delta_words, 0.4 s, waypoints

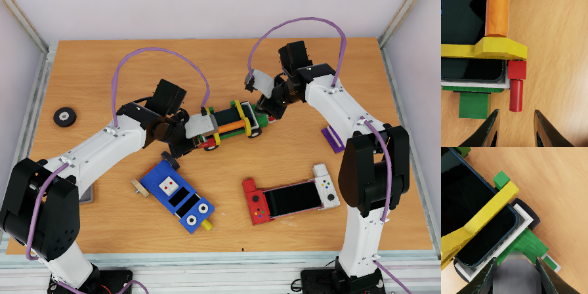R 118 773 465, -44 87 23, 46 -1 89, 30. L -60 769 351, 46 87 18, 32 3 -95, 27. Camera 863, 1 92 40, 100 -1 0

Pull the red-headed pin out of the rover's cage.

R left 3 down 1 away 2 ccw 1 tipleft 1 close 14 L right 6 down 38 away 4 tipaway 0 close 1
